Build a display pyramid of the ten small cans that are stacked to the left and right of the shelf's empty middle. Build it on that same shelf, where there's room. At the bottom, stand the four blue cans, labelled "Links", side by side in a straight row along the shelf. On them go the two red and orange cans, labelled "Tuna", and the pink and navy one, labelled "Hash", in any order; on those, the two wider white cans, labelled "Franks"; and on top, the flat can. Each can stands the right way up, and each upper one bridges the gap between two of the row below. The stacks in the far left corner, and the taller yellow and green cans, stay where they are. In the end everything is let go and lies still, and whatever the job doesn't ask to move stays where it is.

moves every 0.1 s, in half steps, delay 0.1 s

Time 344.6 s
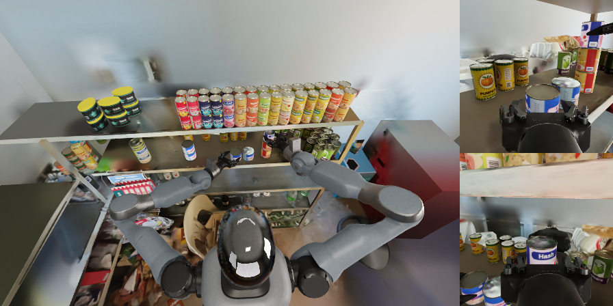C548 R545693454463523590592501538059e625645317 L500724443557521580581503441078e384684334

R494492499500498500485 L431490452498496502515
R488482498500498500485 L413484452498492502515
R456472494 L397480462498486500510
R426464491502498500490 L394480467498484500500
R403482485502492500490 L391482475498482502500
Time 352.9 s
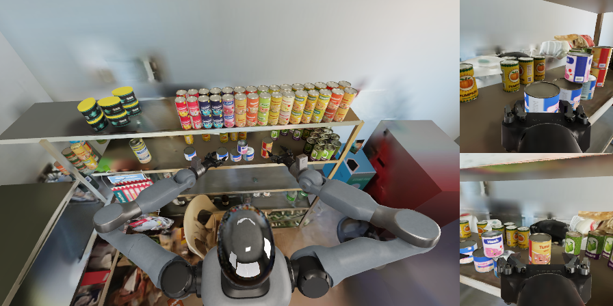C548 R551705438462523590592501539082e636660304 L482723443557524579581503441065e376683324

L500492502
L500490502
L500490502
L500490502
L500490502
L500492502
L500492502
L500494502
L500494502
L500494502
L500496502
hold
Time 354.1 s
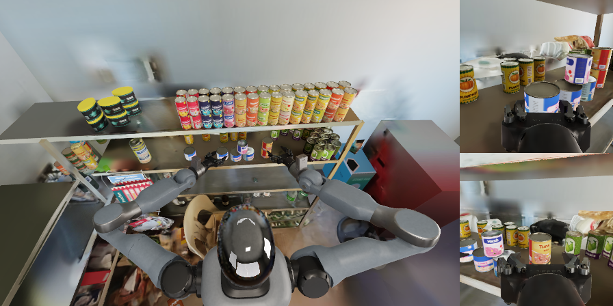C548 R551705438462523590592501539082e636660304 L482723444557523579581503441065e376683324

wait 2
L504508501
L508516499
L507524497
L505526497
L502520498
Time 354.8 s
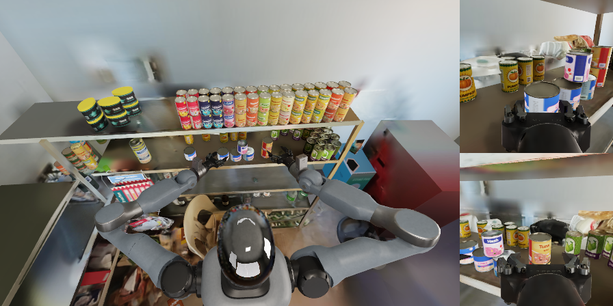C548 R551705438462523590592501539082e636660304 L483725444557522579581504441065e377683325

L500514498
L498506500500500500514
L498506500500500500514
L498506498498500500510
L498508498
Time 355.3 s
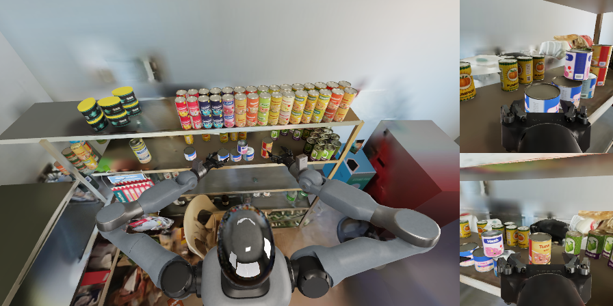C548 R551705438462523590592501539082e636660304 L483725444557522579581504441076e377684325

L494506489
L487506480
L468498462498500502515
L452494447498500502515
L420492448498490500511
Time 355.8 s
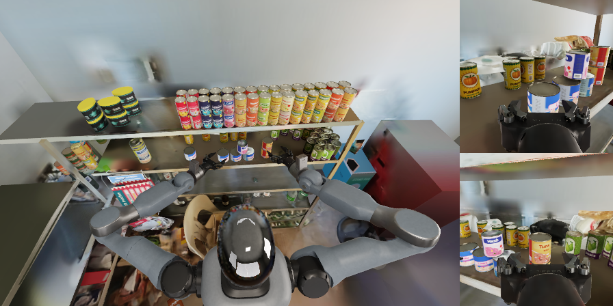C548 R551705438462523590592501539082e636660304 L477723440556522580581504442086e373684318

L401494450498482500500
L387500460498476502500
L384506466498472502500
L382508480498472500500
L386508492498474500500
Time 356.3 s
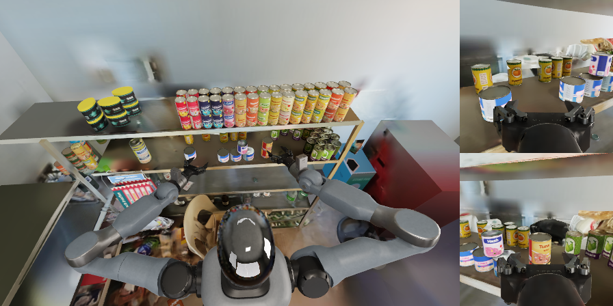C548 R551705438462523590592501539082e636660304 L449721431538521590592504460093e365685296

L400506505498480500500
L417508510496488499500
L443508511496494499500
L462506508
L484508501
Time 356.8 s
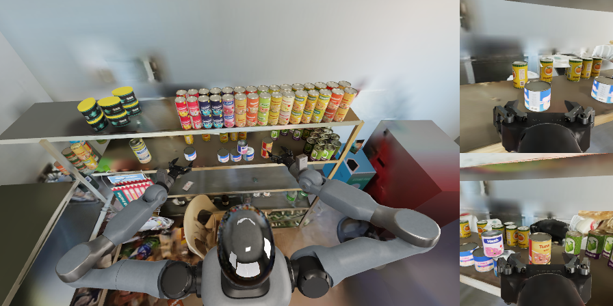C548 R551705438462523590592501539082e636660304 L429720433526521594596503472093e364686286

L492510499
L500510498
L500508498
L500508498
L501510496
L501510496
L503510496
L501510496
L501510496
L501510496
L501510496
L501510496
L502508498
L502506498
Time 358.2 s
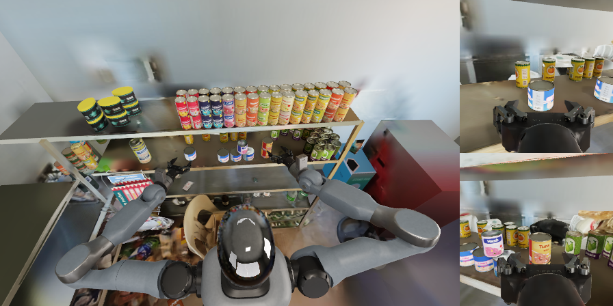C548 R551705438462523590592501539082e636660304 L427720433526522594596503473093e364686286

L502504498
L502504498
L500504500
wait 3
L504506515
L509510528
L514514547
L514518561
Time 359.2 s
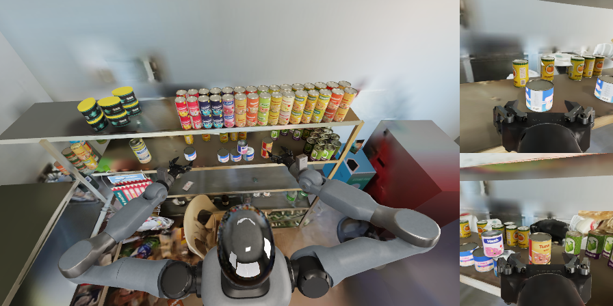C548 R551705438462523590592501539082e636660304 L429722437527522594596503472093e364685291

L512516559
L505514552
L500508533
L499506520
L498502510
